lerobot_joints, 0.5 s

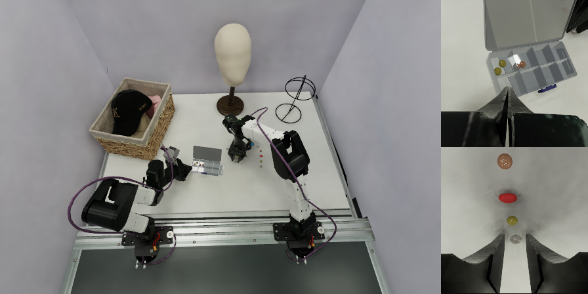R joints 32 124 95 -58 5 59, 337 -74 14, 9 -4 -100, -46 -89 0, 26. L joints -16 83 9 54 23 -15, 283 145 40, 72 -61 -32, -50 -78 38, 0. Camera -170 16 945, 53 -1 -85, -3 -100 0
{"right_j1.pos": 31.8, "right_j2.pos": 123.8, "right_j3.pos": 94.8, "right_j4.pos": -58.4, "right_j5.pos": 5.1, "right_j6.pos": 59.4, "right_grip.pos": 26, "left_j1.pos": -15.9, "left_j2.pos": 82.7, "left_j3.pos": 9.2, "left_j4.pos": 53.5, "left_j5.pos": 23.5, "left_j6.pos": -15.5, "left_grip.pos": 0}

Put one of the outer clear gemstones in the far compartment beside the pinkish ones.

{"right_j1.pos": 31.8, "right_j2.pos": 123.3, "right_j3.pos": 96.2, "right_j4.pos": -60.3, "right_j5.pos": 4.8, "right_j6.pos": 59.4, "right_grip.pos": 0, "left_j1.pos": -15.5, "left_j2.pos": 83.0, "left_j3.pos": 9.2, "left_j4.pos": 50.0, "left_j5.pos": 22.8, "left_j6.pos": -15.2, "left_grip.pos": 0}
